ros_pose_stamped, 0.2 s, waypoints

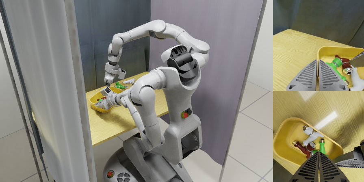R 535 72 93, 9 22 -97, -79 61 7, 0. L 516 169 61, 81 18 -56, 27 -96 9, 4. Camera -848 954 1235, 63 -53 -56, -64 -77 0
right_pose: {position: {x: 0.5347, y: 0.0721, z: 0.0935}, orientation: {x: -0.433, y: 0.894, z: 0.080, w: 0.087}}
right_gripper: {position: 0.0000}
left_pose: {position: {x: 0.5164, y: 0.1688, z: 0.0615}, orientation: {x: -0.872, y: -0.140, z: -0.468, w: 0.026}}
left_gripper: {position: 0.0041}

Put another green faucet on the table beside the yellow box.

right_pose: {position: {x: 0.5243, y: 0.0823, z: 0.0731}, orientation: {x: -0.440, y: 0.891, z: 0.075, w: 0.085}}
right_gripper: {position: 0.0270}
left_pose: {position: {x: 0.5164, y: 0.1689, z: 0.0614}, orientation: {x: -0.872, y: -0.141, z: -0.468, w: 0.026}}
left_gripper: {position: 0.0000}
